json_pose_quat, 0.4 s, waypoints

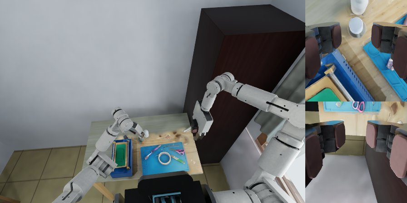R 445 -279 307, 2 2 -100, 100 0 2, 43. L 590 116 156, 23 -18 -96, -60 -80 1, 59. Camera -77 33 1257, 67 -4 -74, -10 -99 -3
{"right": {"position": [0.445, -0.279, 0.307], "rotation": [0.000, 0.706, 0.708, 0.016], "gripper": 0.043}, "left": {"position": [0.590, 0.116, 0.156], "rotation": [0.050, 0.939, -0.311, 0.140], "gripper": 0.059}}

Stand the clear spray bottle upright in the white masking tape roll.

{"right": {"position": [0.444, -0.280, 0.307], "gripper": 0.042}, "left": {"position": [0.607, 0.105, 0.103], "rotation": [0.049, 0.939, -0.310, 0.141], "gripper": 0.058}}
